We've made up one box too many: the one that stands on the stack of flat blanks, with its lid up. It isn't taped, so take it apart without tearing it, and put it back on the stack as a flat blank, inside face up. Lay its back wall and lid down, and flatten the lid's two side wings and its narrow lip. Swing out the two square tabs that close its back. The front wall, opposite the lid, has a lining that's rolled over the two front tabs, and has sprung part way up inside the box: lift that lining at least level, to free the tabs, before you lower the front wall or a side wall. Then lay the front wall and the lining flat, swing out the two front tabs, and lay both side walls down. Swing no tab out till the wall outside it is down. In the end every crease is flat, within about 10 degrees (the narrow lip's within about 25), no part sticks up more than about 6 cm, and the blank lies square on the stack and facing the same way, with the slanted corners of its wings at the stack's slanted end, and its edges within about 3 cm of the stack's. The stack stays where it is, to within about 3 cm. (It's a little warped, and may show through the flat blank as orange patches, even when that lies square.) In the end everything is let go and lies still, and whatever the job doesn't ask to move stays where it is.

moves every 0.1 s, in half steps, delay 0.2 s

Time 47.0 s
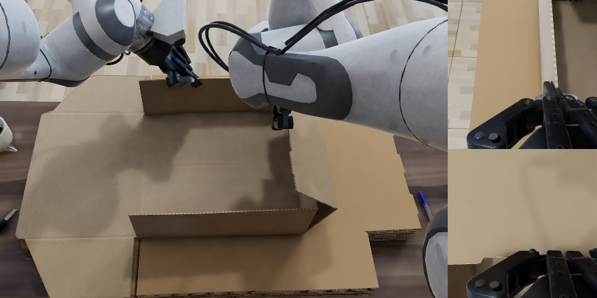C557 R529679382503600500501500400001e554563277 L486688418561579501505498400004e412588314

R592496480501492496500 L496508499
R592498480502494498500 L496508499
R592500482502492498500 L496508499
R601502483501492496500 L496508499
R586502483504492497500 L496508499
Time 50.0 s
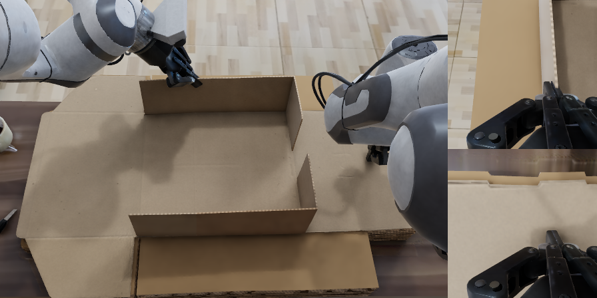C557 R584708384513599502503501400001e556570294 L486688418561579501504498400004e412587314

R430436472499498508500 L495508497
R429436468499498508500 L495508497
R429436466499498508500 L495508497
R425434466501498508500 L495508497
R437442466501498508500 L495508497
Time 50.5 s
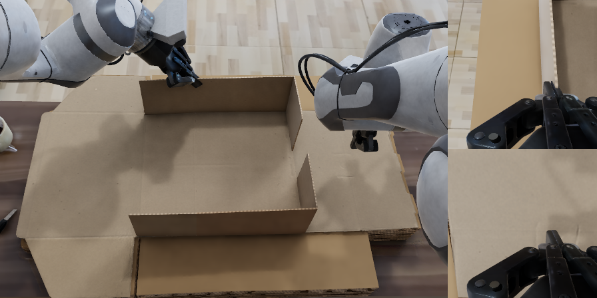C557 R571697385508600503503503400001e557566286 L486688418561579501504498400004e412587314

R435442467501498508500 L495508497
R433442465501498508500 L496508499
R425438464501498506500 L495508497
R437448466 L495508497
R431458467501498506500 L495508497
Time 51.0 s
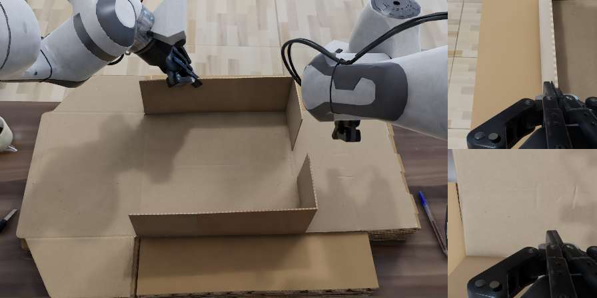C557 R558688384503600505503505400001e559564279 L486688418561579501504498400004e412587314

R426468470501498506500 L495508497
R416474470501498506500 L495508497
R428480470499498506500 L495508497
R426492484499498508500 L495508497
R427502500499500508500 L495508497
